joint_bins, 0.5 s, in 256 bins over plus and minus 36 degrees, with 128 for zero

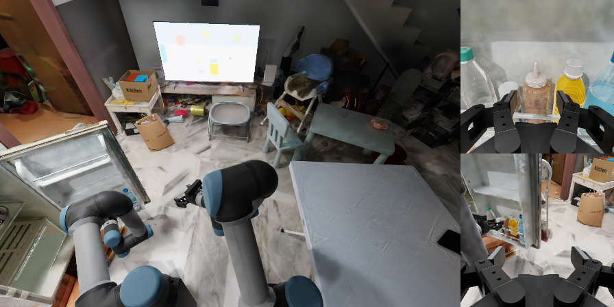R joints -154 -46 124 -226 -61 -17, 437 247 782, 44 76 -47, 87 -50 0, 85. L joints -143 4 88 -251 -89 -1, 459 770 479, 74 57 -35, 62 -79 2, 51. Camera -115 -9 1678, 69 2 -72, 5 -100 3

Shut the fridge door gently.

128 128 128 128 128 128 255 128 129 139 116 128 128 142
